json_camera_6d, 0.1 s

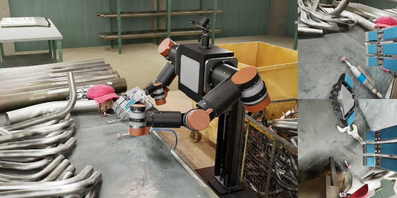R -127 105 2042, -46 68 57, 85 14 51, 37, tips -99 -65 136, -100 -113 136, -75 -130 133, -49 -146 130. L -75 108 1777, -66 70 26, -24 -53 81, 51, tips -103 62 138, -106 127 140, -78 140 137, -49 153 133. Camera 823, 0 -94 -34
{"right": {"position": [-0.127, 0.105, 2.042], "rotation": [-0.271, -0.715, 0.644, 0.847, 0.141, 0.512], "gripper": 0.037, "thumb": [-0.099, -0.065, 0.136], "index": [-0.100, -0.113, 0.136], "middle": [-0.075, -0.130, 0.133], "ring": [-0.049, -0.146, 0.130]}, "left": {"position": [-0.075, 0.108, 1.777], "rotation": [-0.709, -0.472, -0.523, -0.243, -0.533, 0.810], "gripper": 0.051, "thumb": [-0.103, 0.062, 0.138], "index": [-0.106, 0.127, 0.140], "middle": [-0.078, 0.140, 0.137], "ring": [-0.049, 0.153, 0.133]}}

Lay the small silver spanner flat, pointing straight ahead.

{"right": {"position": [-0.131, 0.103, 2.051], "rotation": [-0.260, -0.718, 0.645, 0.850, 0.147, 0.506], "gripper": 0.040, "thumb": [-0.099, -0.064, 0.137], "index": [-0.100, -0.113, 0.136], "middle": [-0.075, -0.130, 0.133], "ring": [-0.049, -0.147, 0.130]}, "left": {"position": [-0.075, 0.108, 1.777], "rotation": [-0.710, -0.472, -0.523, -0.243, -0.533, 0.811], "gripper": 0.054, "thumb": [-0.103, 0.062, 0.137], "index": [-0.106, 0.127, 0.140], "middle": [-0.078, 0.140, 0.137], "ring": [-0.049, 0.153, 0.132]}}
